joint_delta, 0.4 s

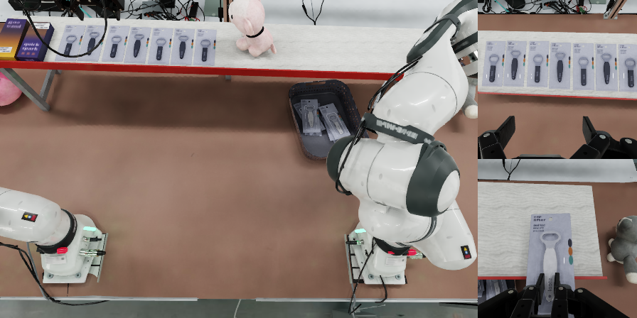R joints -80 -53 50 -142 57 117 -57, 466 -660 358, 42 -7 -90, -2 -100 7, 17. L joints -13 -18 -13 -106 4 101 -27, 465 317 516, 26 2 -97, 2 -100 -2, 88. Camera -165 -25 1075, 40 -2 -92, 0 -100 2

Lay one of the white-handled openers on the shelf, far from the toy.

R416616566574505542489483 L502501498509482492523501
